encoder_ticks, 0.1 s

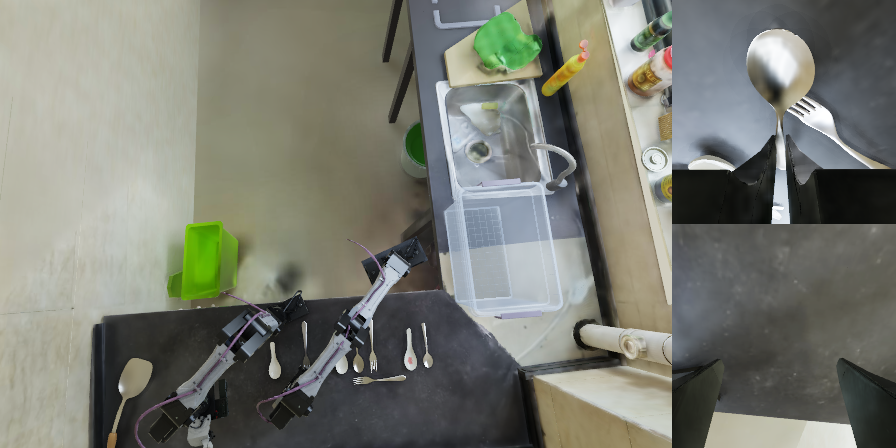R joints -67 88 76 -69 -14 -54, 125 -480 133, 28 -3 -96, -19 -98 -2, 86. L joints -64 157 157 -89 -1 0, 218 -195 31, 2 -1 -100, -90 -44 -2, 6. Camera -5 -1 1348, -16 7 -99, 41 91 0
1290,3051,2908,1262,1888,1436,86,1324,3832,3835,1035,2037,2052,6

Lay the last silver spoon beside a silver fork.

1290,3051,2908,1262,1888,1436,87,1304,3782,3781,1055,2045,1856,0
